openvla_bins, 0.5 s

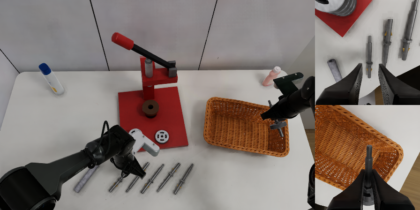R 391 34 842, -6 32 94, 95 -28 16, 10. L -107 205 846, -5 51 86, 78 55 -28, 27. Camera 927, 0 -47 -88

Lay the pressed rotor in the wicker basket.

128 128 128 128 128 128 0 128 128 128 127 128 128 70
